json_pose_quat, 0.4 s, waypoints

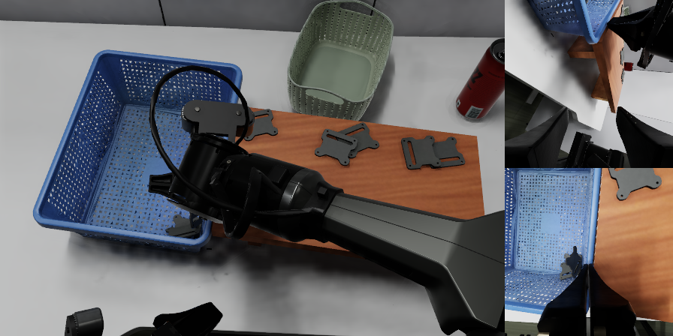R 268 73 133, 39 9 -92, 0 -100 -9, 0. L 92 71 145, 65 -61 -45, 33 -30 89, 58. Camera -2 11 691, 48 2 -88, 5 -100 0
{"right": {"position": [0.268, 0.073, 0.133], "rotation": [0.046, -0.979, 0.009, -0.198], "gripper": 0.000}, "left": {"position": [0.092, 0.071, 0.145], "rotation": [0.482, 0.779, 0.342, 0.209], "gripper": 0.058}}

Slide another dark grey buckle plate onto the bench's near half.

{"right": {"position": [0.294, 0.074, 0.154], "rotation": [0.063, -0.967, -0.097, -0.225], "gripper": 0.032}, "left": {"position": [0.093, 0.069, 0.147], "rotation": [0.484, 0.773, 0.348, 0.216]}}
